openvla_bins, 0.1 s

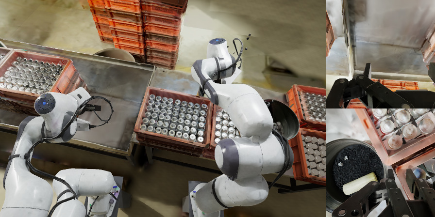R 295 -81 1027, 19 60 77, -65 67 -36, 24. L -376 -3 918, 2 4 100, -100 -7 3, 88. Camera 1192, 1 -49 -87

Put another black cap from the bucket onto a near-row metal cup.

134 122 133 129 122 120 68 128 128 128 128 128 128 255
